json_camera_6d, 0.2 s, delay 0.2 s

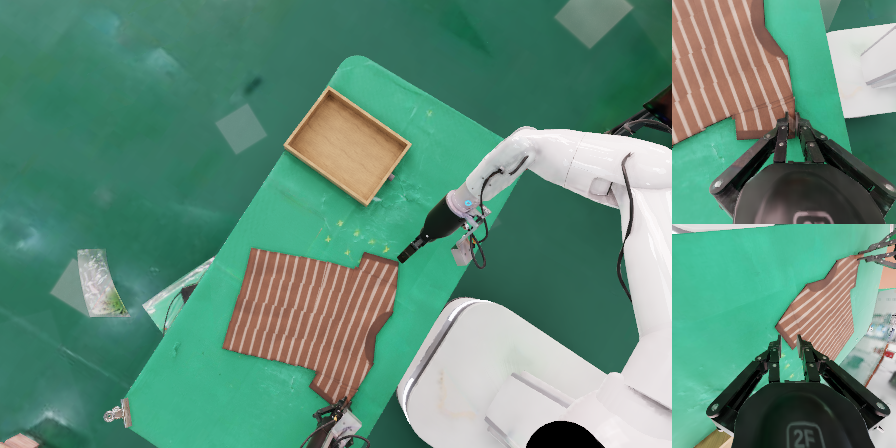R 178 80 1164, -39 53 76, -64 44 -63, 27. L 24 466 1180, 33 -28 90, 75 66 -7, 12. Camera 1244, 0 -11 -99
{"right": {"position": [0.178, 0.080, 1.164], "rotation": [0.666, 0.727, -0.166, -0.639, 0.441, -0.631], "gripper": 0.027}, "left": {"position": [0.024, 0.466, 1.180], "rotation": [0.575, -0.696, -0.430, 0.747, 0.661, -0.069], "gripper": 0.012}}

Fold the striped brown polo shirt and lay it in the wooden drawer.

{"right": {"position": [0.171, 0.096, 1.163], "rotation": [0.502, 0.791, -0.349, -0.811, 0.291, -0.507], "gripper": 0.026}, "left": {"position": [0.024, 0.466, 1.180], "rotation": [0.577, -0.695, -0.430, 0.747, 0.661, -0.067], "gripper": 0.000}}
